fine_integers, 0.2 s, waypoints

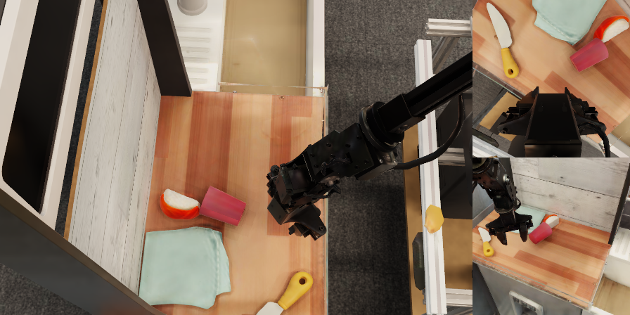R 273 106 75, 14 4 -99, 66 -75 6, 34. Camera 317 322 782, 4 -37 -93, -100 -10 0
27298,10618,7470,29204,11065,2263,3367

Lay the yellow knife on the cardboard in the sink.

26459,19651,5246,28270,13791,498,3321
